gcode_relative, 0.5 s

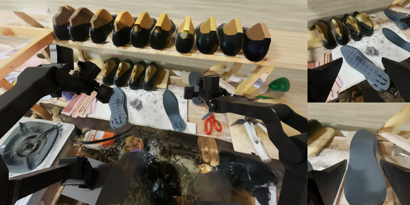R 529 -74 56, 80 19 -57, 23 -97 -1, 71. L 316 339 184, 63 -21 -74, -31 -95 0, 86. Camera 3 36 591, 58 16 -80, 26 -97 -1

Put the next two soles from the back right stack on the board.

T1 G91 G1 X-0.6 Y1.7 Z-0.1 A-0.2 B-0.1 C0.3 S45.1
T2 G91 G1 X0.0 Y0.0 Z0.0 A0.0 B0.0 C0.0 S85.7
